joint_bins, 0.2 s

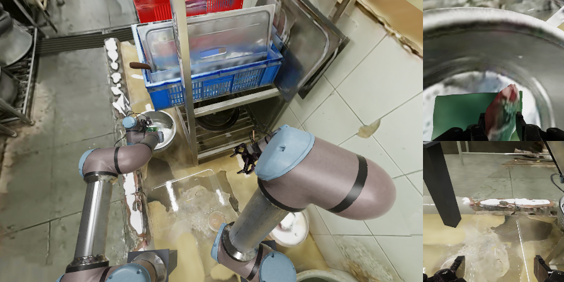R joints 59 -64 121 -110 -61 34, 428 -179 522, -19 68 -71, 96 27 -1, 87. L joints 94 2 47 -160 -93 100, 855 394 183, 35 -4 -94, 93 -10 35, 40. Camera 123 -8 1427, 44 -6 -89, -7 -100 3

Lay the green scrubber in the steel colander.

128 128 128 128 128 128 254 129 122 139 127 128 129 115
